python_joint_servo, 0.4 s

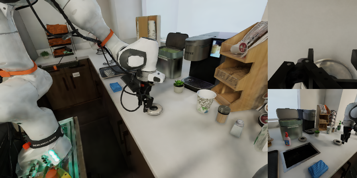R joints -27 4 20 -138 -2 135 -4, 451 -51 53, -14 2 -99, 4 100 1, 60. Camera 202 -547 484, 34 80 -49, 90 -43 -9
arm.servo_j([-0.465, 0.063, 0.348, -2.416, -0.027, 2.355, -0.066])
arm.gripper.move(0.060)

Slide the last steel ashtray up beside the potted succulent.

arm.servo_j([-0.459, 0.122, 0.339, -2.416, -0.076, 2.412, -0.034])
